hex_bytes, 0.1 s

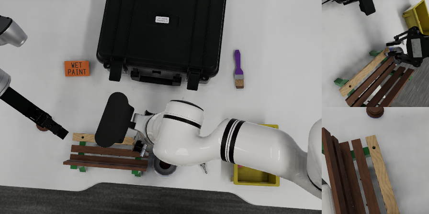R -46 888 154, -23 96 14, 31 -7 95, 21. L -197 768 139, 57 72 -39, 60 -69 -40, 22. Camera 975, 0 97 23, 100 0 0

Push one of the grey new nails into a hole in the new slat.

8058187FC7D1771818A91800800800800800800A44
